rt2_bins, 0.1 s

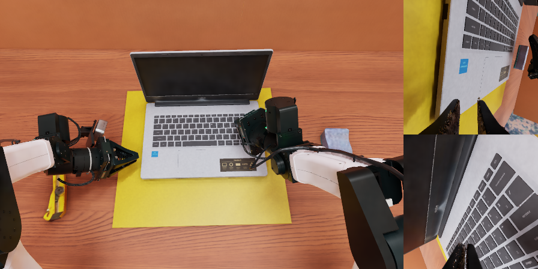R 448 -86 68, 66 45 -60, -51 -33 -80, 0. L 355 182 56, 29 -82 -50, 17 -47 86, 17. Camera 52 1 753, 47 1 -88, 1 -100 -1

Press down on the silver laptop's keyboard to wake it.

0 127 129 123 127 131 126 255 131 131 128 125 129 128 182
